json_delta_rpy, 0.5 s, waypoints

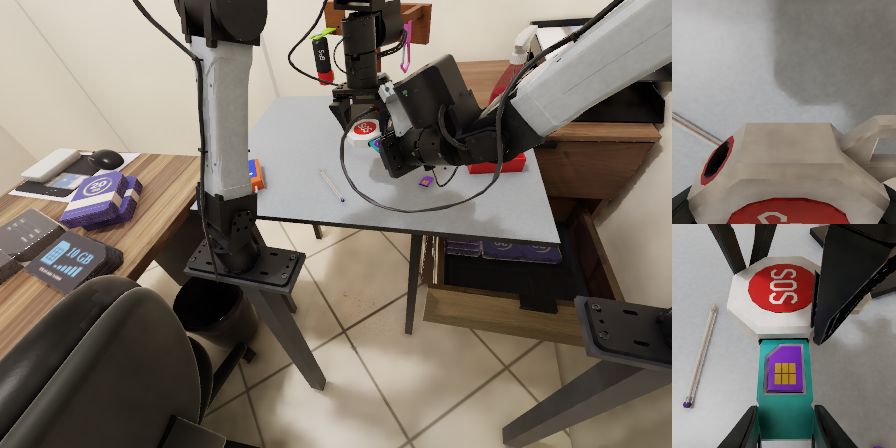R 234 86 110, 64 56 -52, 69 -73 6, 27. L 301 148 105, -19 -5 -98, -5 -100 6, 72. Camera -241 4 438, 62 29 -73, 28 -95 -14

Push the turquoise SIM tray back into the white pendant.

{"right": {"position": {"x": 8.9, "y": 8.4, "z": -1.4}, "rotation": {"roll": -0.1, "pitch": 0.1, "yaw": 0.0}, "grip": 0.20}, "left": {"position": {"x": 0.1, "y": 0.0, "z": 0.0}, "rotation": {"roll": -0.3, "pitch": 0.3, "yaw": -0.2}, "grip": 0.31}}
